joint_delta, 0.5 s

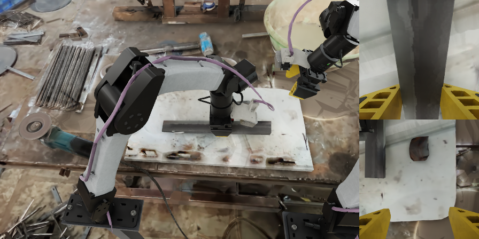R joints 2 107 92 -71 -24 -88, 363 -214 151, 6 40 -91, 100 -1 6, 65. L joints -48 121 90 -53 1 42, 279 -26 42, 5 -9 -99, -100 1 -5, 38. Camera -163 18 703, 57 11 -82, 10 -99 -7

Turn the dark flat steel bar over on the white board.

R501503493487490504501 L500516498459489501462
